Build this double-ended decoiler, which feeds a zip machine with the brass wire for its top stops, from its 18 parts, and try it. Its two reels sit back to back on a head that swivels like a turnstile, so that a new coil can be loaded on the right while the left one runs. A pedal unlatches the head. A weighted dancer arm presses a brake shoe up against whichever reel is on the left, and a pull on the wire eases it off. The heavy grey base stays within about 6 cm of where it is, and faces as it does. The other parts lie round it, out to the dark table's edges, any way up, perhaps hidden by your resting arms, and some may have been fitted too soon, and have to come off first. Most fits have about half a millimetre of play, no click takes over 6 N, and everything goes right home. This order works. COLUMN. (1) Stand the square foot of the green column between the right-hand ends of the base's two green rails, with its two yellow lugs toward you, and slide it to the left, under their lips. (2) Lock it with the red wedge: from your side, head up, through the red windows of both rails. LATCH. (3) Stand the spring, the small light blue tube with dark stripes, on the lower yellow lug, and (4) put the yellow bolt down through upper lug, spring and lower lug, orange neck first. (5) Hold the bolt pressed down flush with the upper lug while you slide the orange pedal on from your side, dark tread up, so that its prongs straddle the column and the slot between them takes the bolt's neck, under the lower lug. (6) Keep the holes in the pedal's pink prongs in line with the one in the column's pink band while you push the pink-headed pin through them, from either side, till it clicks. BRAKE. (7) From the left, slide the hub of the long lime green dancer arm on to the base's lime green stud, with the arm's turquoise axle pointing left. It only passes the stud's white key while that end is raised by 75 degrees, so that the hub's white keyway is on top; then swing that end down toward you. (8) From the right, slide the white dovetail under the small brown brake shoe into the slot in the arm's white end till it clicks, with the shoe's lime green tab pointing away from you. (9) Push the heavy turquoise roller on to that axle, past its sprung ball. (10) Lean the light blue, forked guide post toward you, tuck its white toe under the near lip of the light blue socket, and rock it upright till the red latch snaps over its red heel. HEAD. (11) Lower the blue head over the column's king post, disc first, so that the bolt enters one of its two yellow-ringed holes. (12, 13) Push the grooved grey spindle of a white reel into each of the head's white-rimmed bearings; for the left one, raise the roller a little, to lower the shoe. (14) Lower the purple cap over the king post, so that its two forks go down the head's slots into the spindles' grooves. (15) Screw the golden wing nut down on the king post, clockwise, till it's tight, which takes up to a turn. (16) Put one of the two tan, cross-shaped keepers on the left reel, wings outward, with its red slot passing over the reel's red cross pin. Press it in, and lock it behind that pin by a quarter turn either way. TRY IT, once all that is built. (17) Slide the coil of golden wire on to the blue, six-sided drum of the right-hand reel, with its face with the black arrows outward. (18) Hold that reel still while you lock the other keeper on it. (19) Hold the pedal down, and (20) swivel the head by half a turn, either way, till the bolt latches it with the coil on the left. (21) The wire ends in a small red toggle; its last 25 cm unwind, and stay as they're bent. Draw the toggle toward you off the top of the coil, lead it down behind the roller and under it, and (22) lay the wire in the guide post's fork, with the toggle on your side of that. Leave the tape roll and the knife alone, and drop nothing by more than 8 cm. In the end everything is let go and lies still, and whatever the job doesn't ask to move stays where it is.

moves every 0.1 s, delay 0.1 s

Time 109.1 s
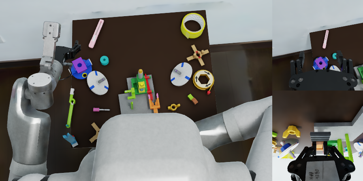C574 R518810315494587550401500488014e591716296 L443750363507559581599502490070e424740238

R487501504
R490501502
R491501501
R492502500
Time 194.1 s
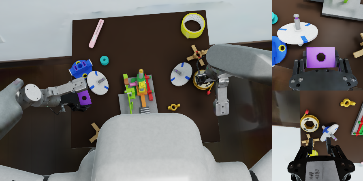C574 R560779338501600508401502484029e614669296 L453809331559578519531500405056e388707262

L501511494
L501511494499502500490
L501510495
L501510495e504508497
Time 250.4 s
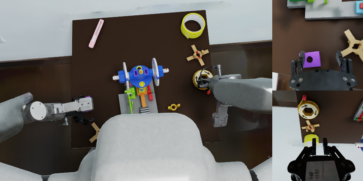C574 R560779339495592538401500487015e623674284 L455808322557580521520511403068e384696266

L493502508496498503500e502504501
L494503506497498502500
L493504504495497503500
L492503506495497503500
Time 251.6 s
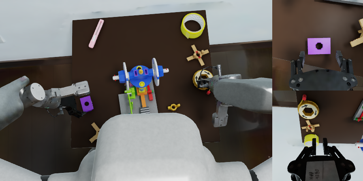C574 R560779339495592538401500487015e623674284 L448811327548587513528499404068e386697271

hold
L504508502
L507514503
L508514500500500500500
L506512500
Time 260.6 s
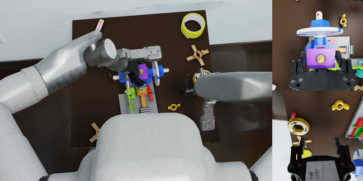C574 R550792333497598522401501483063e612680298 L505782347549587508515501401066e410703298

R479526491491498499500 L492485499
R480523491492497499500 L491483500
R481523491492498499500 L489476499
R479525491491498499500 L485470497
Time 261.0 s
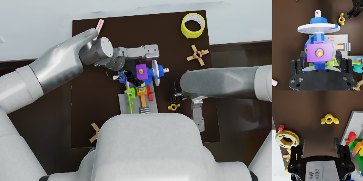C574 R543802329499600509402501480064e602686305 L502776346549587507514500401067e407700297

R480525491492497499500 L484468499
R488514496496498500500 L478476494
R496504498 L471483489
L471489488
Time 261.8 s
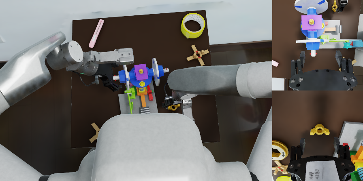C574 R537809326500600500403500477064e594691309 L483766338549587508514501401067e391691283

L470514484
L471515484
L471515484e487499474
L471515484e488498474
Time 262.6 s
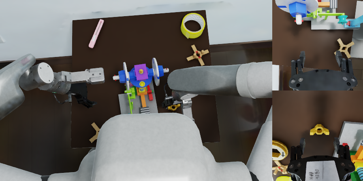C574 R537809326500600500403500477064e594691309 L462776327549587508514501401067e381688266

L485506492
L488504493
L490503494
L492503495
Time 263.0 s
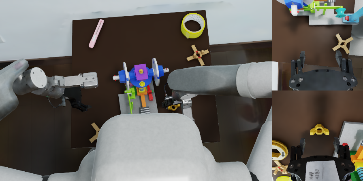C574 R537809326500600500403500477064e594691309 L458777324549587508515501401067e380686263

L493503495
L493503495
L493503496
L494502496
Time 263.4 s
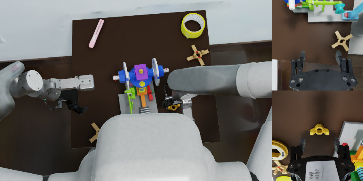C574 R537809326500600500403500477064e594691309 L455778323549587508514501401067e380685261

L496502498
L498501499
hold
hold
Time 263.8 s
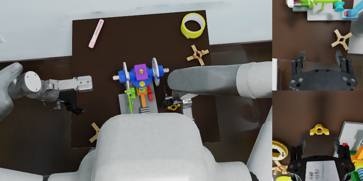C574 R537809326500600500403500477064e594691309 L454778322549587508515501401067e379685260

R500509500
R499516500
R501516500
R501514500
R501512500
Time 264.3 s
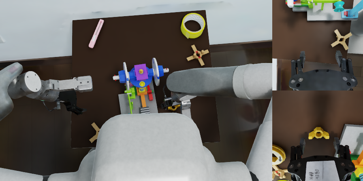C574 R536814326499600500403499477064e592694309 L454778322549587508514501401067e379685260

R501511499
R501509500
R501508500
R501508500
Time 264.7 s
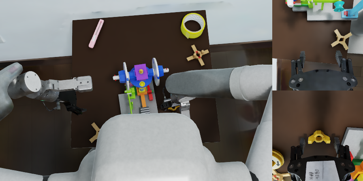C574 R536818326499600500403499477064e591696309 L454778322549587508514501401067e379685260

R502508500
R502507501
R501504501501500499470
R501502500501500499470
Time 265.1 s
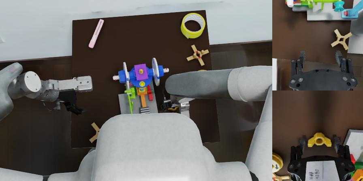C574 R536820326499600500403500478059e590698309 L454778322549587508514501401067e379685260

R501501499500500500480
R501501499500500500487
R501501499500500500487
R501501499500500500487
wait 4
R500485500500495500490
R499470500500490500490
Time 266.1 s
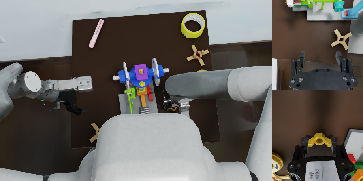C574 R537820326499600500403500476048e590697309 L454778322549587508514501401067e379685260

R497461507501485500490
R496461509501482500490
R495461509501482500490
R494461510501482500490
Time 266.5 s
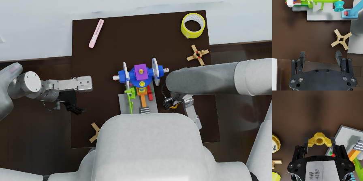C574 R535806326500600499411499455048e593687311 L454778322549587508514501401067e379685260

R493462510501482500490
R492462511502482500490
R490462512502481500490
R488462513501481501490
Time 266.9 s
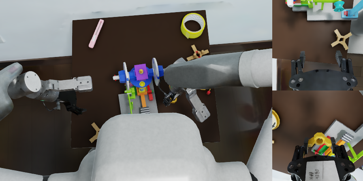C574 R532789328500600499429500430048e592676312 L454778322549587508514501401067e379685260

R485463514501482501490
R485464515502482500490e486470506
R482466517502481500490e481468507
R483467519502481500490
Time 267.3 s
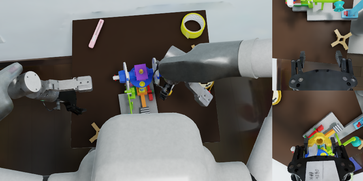C574 R527777331499600499448499415048e589668314 L454778322549587508514501401067e379685260

R480471520501482500490
R476473521501482500490e469470506
R472479523502482500490e459466506
R476483526503482499490
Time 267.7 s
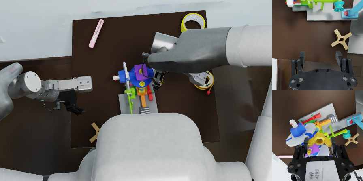C574 R517767337499600498473498404048e580658316 L454778322549587508514501401067e379685260

R486490517502490499490
R487496515502492500490
R485500514501490500490
R485500514501491500490
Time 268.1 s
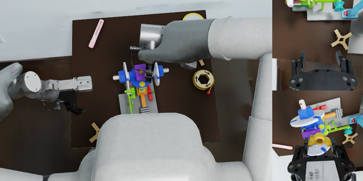C574 R510765343499600499491499400047e569653317 L454778322549587508514501401067e379685260

R488500512501493500490
R494500508501496500490
R497503505501498500490
R497505504500498500490
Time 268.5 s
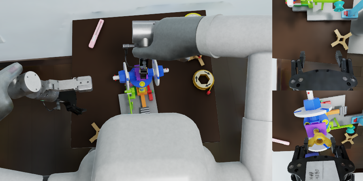C574 R506765346499600500499500400047e563654318 L454778322549587508514501401067e379685260

R496506503500498500490e501513503
R497506503501498500490e503514503
R495506501499498501490
R496505503
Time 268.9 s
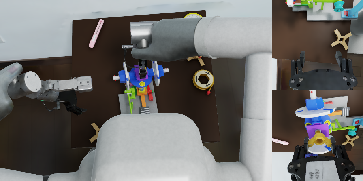C574 R505768347500600500503500400047e563657319 L454778322549587508514501401067e379685260

R497504503
R499502501
Re503505501
R500499502e503504501
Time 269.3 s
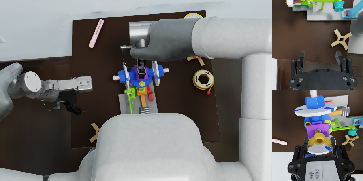C574 R504769348500600499504499400047e562658319 L454778322549587508514501401067e379685260

R498499501
R498499501
hold
hold
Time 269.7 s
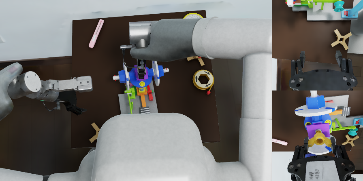C574 R504769348499600499504499400047e563659319 L454778322549587508514501401067e379685260

hold
R501502501
R503505501500500501490
R504506500
R503506499
R501506498e506509501
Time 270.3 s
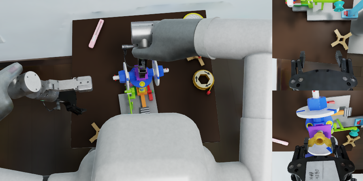C574 R505770348498600500504500400047e564660319 L454778322549587508514501401067e379685260

R501505499e506508501
R500503498
hold
hold
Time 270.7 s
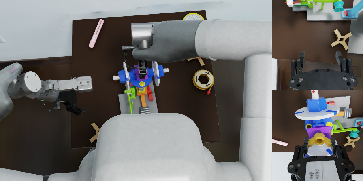C574 R505772348498600499504500400047e565662320 L454778322549587508514501401067e379685260

hold
R500501499500504501490
R500502499500508501490
R500504499500509500490
R499505499500509500490
R499504499499510500490
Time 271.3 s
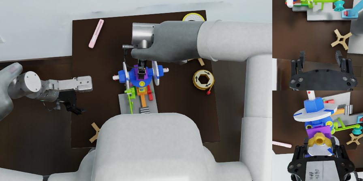C574 R505772348498600500493500400047e566664320 L454778322549587508514501401067e379685260

R500503499499510500490e497500500
R500503499499509500490e495496500
R501501500500508499490
R501500500500509499490
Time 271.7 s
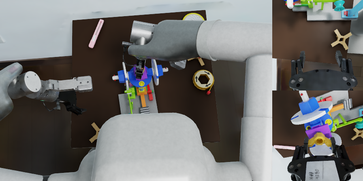C574 R504772349498600500477499403048e566665320 L454778322549587508514501401067e379685260

R499500499500509500490
R499502500500509500490e494493500
R498504500499509500490e490490500
R502503503500508499490
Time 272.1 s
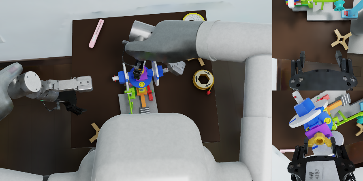C574 R504773348498600499465498406048e566666320 L454778322549587508514501401067e379685260

R502503502501509500490
R502504500500510500490
R502504498499509500490e495493500
R502504498500505500490e494492500
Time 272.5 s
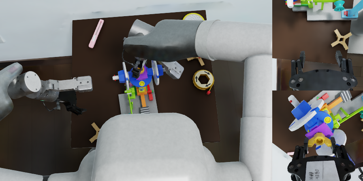C574 R504773349497600499452498412048e565665320 L454778322549587508514501401067e379685260

R503502499
R502500498
R502500498
R500500500
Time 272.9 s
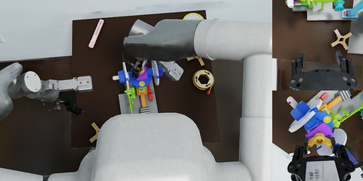C574 R504773348497600500450499413048e564663320 L454778322549587508514501401067e379685260

R500500500
hold
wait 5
R501500500500507500490
R501502499499514500490
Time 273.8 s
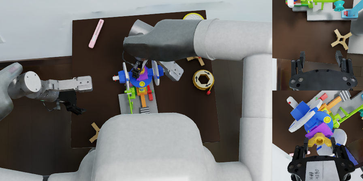C574 R504773348498600500448499415048e564663320 L454778322549587508514501401067e379685260

R501503500499528500490
R501505500499541500490
R502504500499545499490
R502502499499544499490
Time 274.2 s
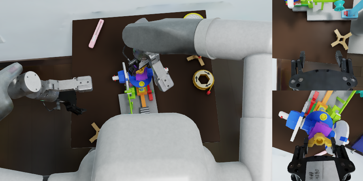C574 R504773349497600500415497448048e564663320 L454778322549587508514501401067e379685260

R502500498499543499490e511508500
R502499498498543500490e513511500
R499501498498544501490
R499503500499544500490
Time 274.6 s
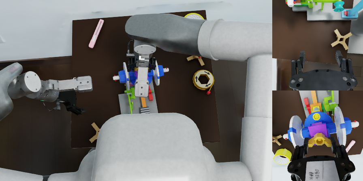C574 R505773348498600500401498512048e567665320 L454778322549587508514501401067e379685260

R499503499499544500490
R499504499499544500490
R499504499499544500490
R499504499499544501490
